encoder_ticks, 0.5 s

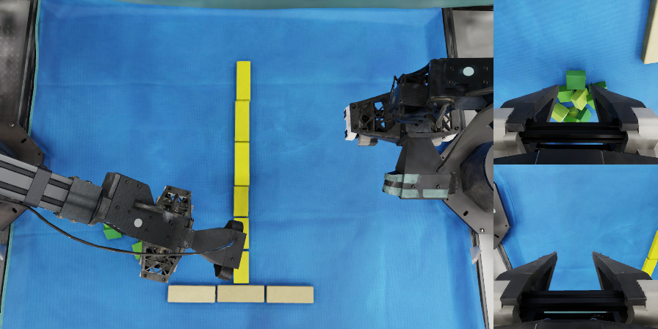R joints -8 -17 35 0 72 -98, 41 -220 164, 0 -1 -100, 0 100 -1, 47. L joints -17 18 21 -1 62 -4, -103 140 34, 5 19 -98, -97 23 -1, 43. Camera -158 8 801, 23 -2 -97, 0 -100 2
1958,1854,2447,2046,2872,934,47,1856,2256,2281,2036,2753,2007,43

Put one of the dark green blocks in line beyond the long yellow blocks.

1958,1854,2447,2046,2872,934,48,1854,2283,2289,2036,2731,2006,44
